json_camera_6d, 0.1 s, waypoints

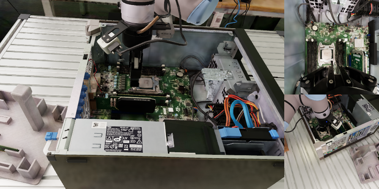R -22 -41 621, -8 78 62, 3 62 -78, 14. Camera 492, 8 -67 -73
{"arm": {"position": [-0.022, -0.041, 0.621], "rotation": [0.997, 0.039, 0.071, 0.032, 0.621, -0.783], "gripper": 0.014}}

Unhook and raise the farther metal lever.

{"arm": {"position": [-0.028, -0.038, 0.617], "rotation": [0.997, 0.041, 0.073, 0.034, 0.599, -0.800], "gripper": 0.014}}
